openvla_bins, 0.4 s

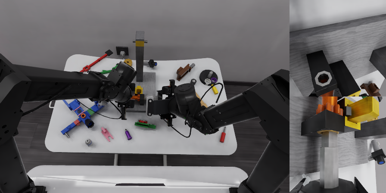R 56 7 730, -49 -24 84, 3 -97 -26, 50. L -49 2 721, 25 11 96, 4 -99 10, 17. Camera 700, 3 -48 -88

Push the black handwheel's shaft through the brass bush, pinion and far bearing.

120 127 127 129 126 127 25 128 127 128 129 128 126 0
